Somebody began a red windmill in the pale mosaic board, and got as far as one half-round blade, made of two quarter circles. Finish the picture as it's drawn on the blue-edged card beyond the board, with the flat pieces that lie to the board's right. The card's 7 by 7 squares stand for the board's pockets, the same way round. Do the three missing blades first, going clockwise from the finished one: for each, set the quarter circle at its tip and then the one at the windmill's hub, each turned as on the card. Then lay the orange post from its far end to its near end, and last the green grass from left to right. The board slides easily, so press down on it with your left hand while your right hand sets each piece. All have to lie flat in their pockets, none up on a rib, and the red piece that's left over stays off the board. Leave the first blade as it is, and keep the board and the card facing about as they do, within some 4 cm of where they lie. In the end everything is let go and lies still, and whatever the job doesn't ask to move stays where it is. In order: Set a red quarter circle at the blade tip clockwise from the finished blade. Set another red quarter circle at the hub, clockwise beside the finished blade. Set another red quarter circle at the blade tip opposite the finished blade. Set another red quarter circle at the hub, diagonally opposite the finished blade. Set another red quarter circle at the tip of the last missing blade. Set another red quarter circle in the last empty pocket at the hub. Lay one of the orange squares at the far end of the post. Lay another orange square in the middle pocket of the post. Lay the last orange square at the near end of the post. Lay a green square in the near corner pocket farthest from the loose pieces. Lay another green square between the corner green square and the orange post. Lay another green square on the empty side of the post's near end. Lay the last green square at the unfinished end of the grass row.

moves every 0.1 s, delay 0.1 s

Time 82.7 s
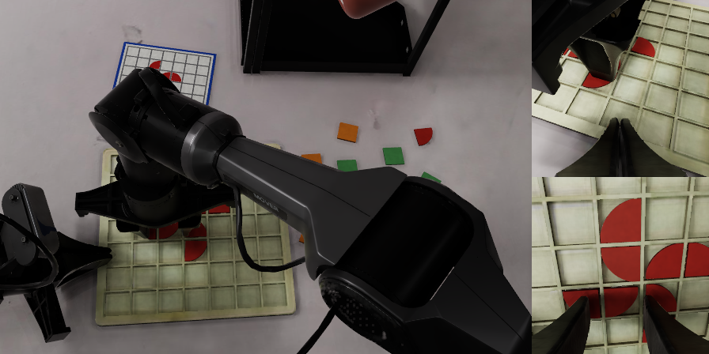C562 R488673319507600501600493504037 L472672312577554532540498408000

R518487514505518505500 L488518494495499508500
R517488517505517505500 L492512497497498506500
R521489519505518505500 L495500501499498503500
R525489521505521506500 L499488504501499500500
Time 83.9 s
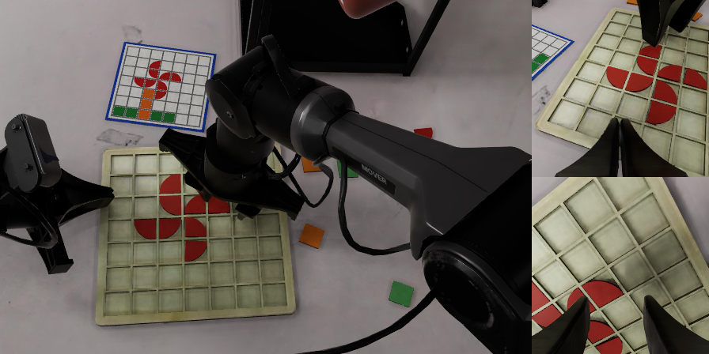C562 R506669329498600504586504450037 L471666331578554533540499408000

R530493525503523506500 L496507520
R531493525503524505500 L496505510
R531494525503524505500 L496503503
R531494525503523505500 L496502502
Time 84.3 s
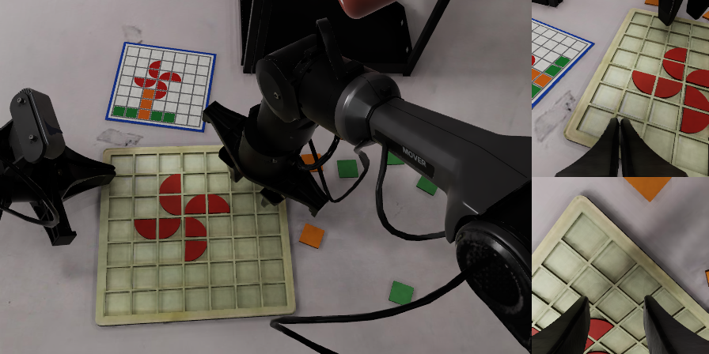C562 R514669334494600505570507429037 L471667336578554532540498408000

R531494525502523505500 L496502502
R532494525502523505500 L496502502
R532495525501524505500 L497501502
R532496525501524505500 L498501501
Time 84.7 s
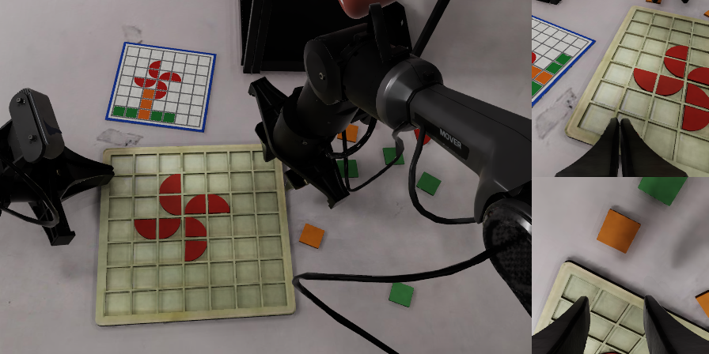C562 R523669341491599505550509414037 L470668336577555533540498409000

R532497524500524505500
R532499524500523504500
R532501524499523504500
R531503525499523504500
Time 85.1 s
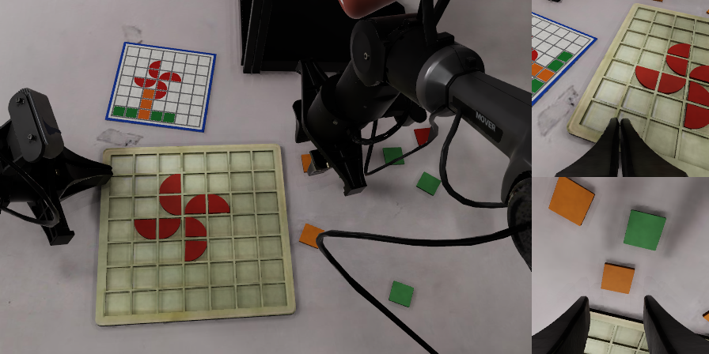C562 R531669347487599505526509404037 L470668336577555533541498409000

R523501520500516503500
R521501518499515502500
R520501518499514502500
R521501518499515502500
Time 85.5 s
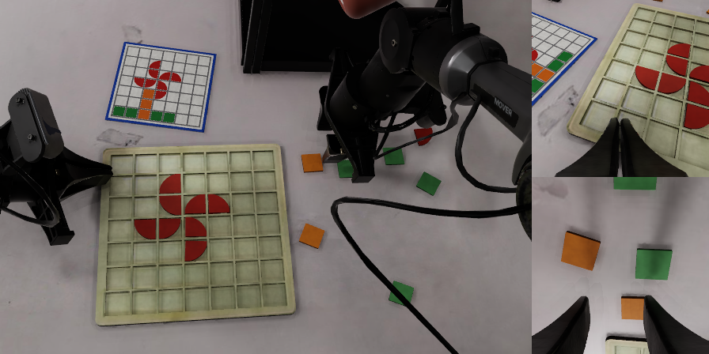C562 R536671352485599506508508401037 L470668336577555533541498409000

R517500513499511501500
R515501510499510501500
R514501510498510501500
R515501510498510501500
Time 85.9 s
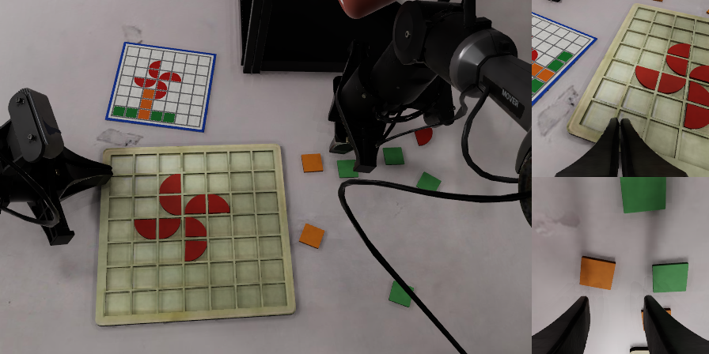C562 R539672355484598506497506400037 L470668336577555533541498409000

R515501510498510501500
R513500508499508501500
R513501508498508501500
R513501508498508501500
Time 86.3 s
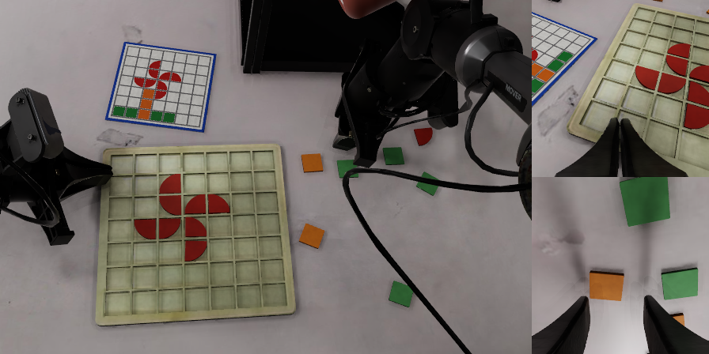C562 R541673357483598506488504401037 L470668336577555533541498409000

R512501507498507500500
R511500506499504500500
R509498504
R509498504
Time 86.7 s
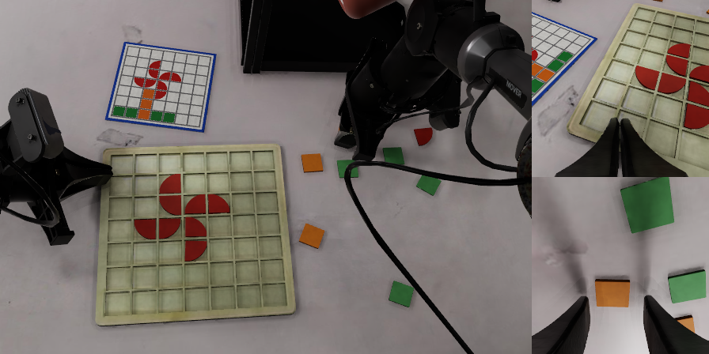C562 R542673358482598505483502401037 L470668336577555533541498409000

R509498503
R509498504
R507498503
R504499502
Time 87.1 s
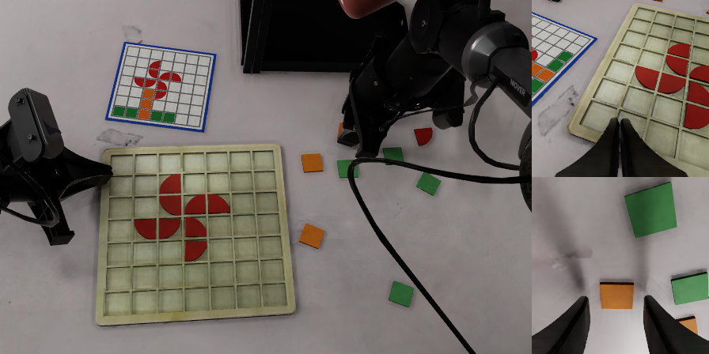C562 R543673359482598505482502402037 L470668336577555533541498409000

R503500500
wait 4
R500503499 L499503501
R501506498499500499500 L499507501
R501508497 L499510501
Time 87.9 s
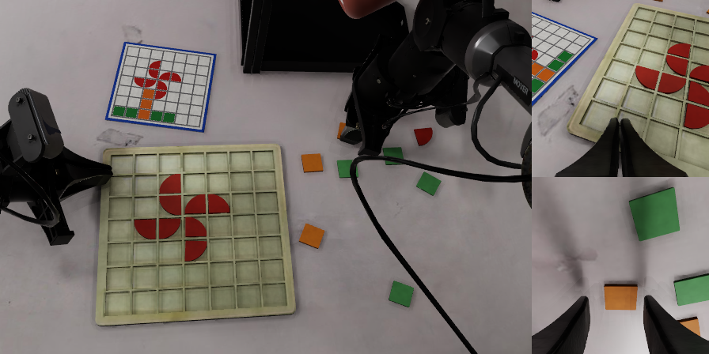C562 R544673359482598505481502402037 L470669336576555533541498409000

R500509497498500499500 L499511501
R501515494496500499500 L500509502
R502520491495500498500 L501507502
R501511495497500499500 L499508500500500501500
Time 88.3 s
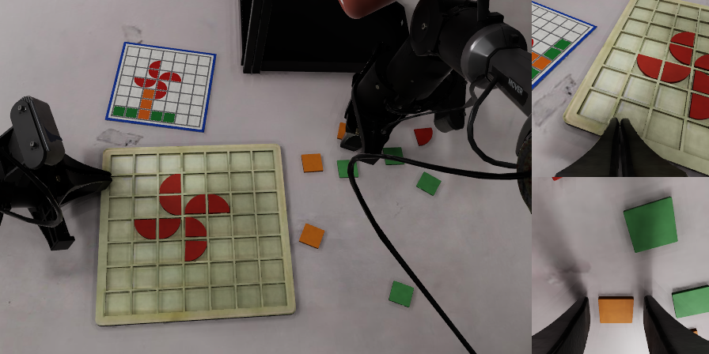C562 R544675358483598503482500402037 L469672336576556533541497409000

R500507498499500500500 L498509498499500502500
R500506498499500500477 L494520492496500506500
R500506499499500499477 L490531486493500509500
R500506499499500499488 L485542480489500512500
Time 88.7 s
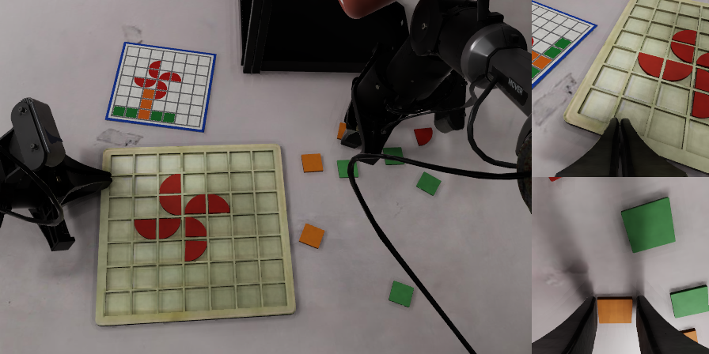C562 R544675358483598502481499402023 L469672336576556533541499409000

R500506499500500500492 L480552473486500515500
R500506500500500500492 L478555471485500517500
R499505500500500499492 L479552473487500516500
R499503500 L479551474487500516500
